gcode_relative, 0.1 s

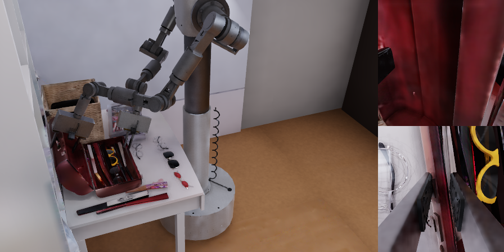R 418 118 61, 39 35 -85, 91 -6 40, 17. L 720 254 212, 51 4 -86, 86 8 51, 94. Base. Camera 548 1780 1303, -22 -79 -56, -96 27 0

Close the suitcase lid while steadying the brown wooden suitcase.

T1 G91 G1 X0.0 Y0.0 Z0.0 A0.0 B0.0 C0.0 S6.5
T2 G91 G1 X0.9 Y0.3 Z-1.6 A0.0 B0.0 C0.0 S93.8
